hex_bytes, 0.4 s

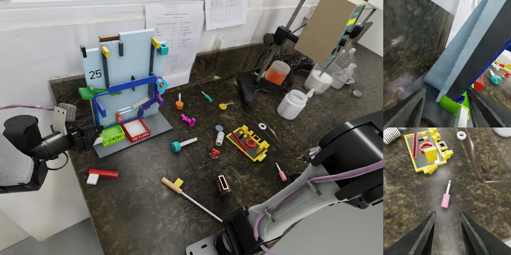R 445 529 327, -15 75 64, 94 -8 32, 34. L -196 536 430, 55 18 81, 81 -34 -48, 60. Camera 597, 15 74 66, 98 -20 0

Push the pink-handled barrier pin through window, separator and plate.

6D08AF7A06C49299269BD800800800800800800553
